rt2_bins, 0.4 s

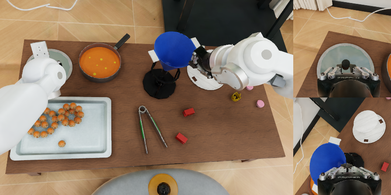R 543 -90 454, 51 4 -86, -68 -59 -43, 1. L 651 371 250, 59 15 -79, 25 -97 0, 22. Camera 158 198 1068, 39 -20 -90, -10 -98 18

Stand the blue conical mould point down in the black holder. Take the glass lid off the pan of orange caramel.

0 130 128 97 128 127 128 255 128 128 128 128 128 128 241
